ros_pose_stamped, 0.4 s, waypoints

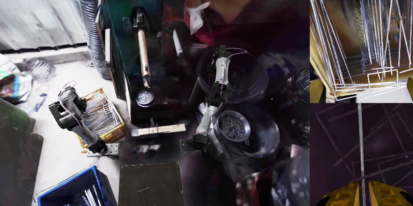R 464 -471 536, 28 -11 -95, -38 -92 0, 12. L 275 458 398, -2 -1 -100, 96 29 -2, 94. Camera -197 -32 1355, 47 -2 -88, -6 -100 -1
right_pose: {position: {x: 0.4640, y: -0.4710, z: 0.5358}, orientation: {x: 0.970, y: -0.192, z: 0.149, w: 0.029}}
right_gripper: {position: 0.0115}
left_pose: {position: {x: 0.2747, y: 0.4580, z: 0.3976}, orientation: {x: -0.596, y: -0.803, z: 0.011, w: 0.002}}
left_gripper: {position: 0.0935}

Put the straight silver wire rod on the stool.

right_pose: {position: {x: 0.4604, y: -0.4701, z: 0.5466}, orientation: {x: 0.971, y: -0.188, z: 0.146, w: 0.027}}
right_gripper: {position: 0.0000}
left_pose: {position: {x: 0.2747, y: 0.4579, z: 0.3975}, orientation: {x: -0.596, y: -0.803, z: 0.009, w: 0.005}}
left_gripper: {position: 0.0942}
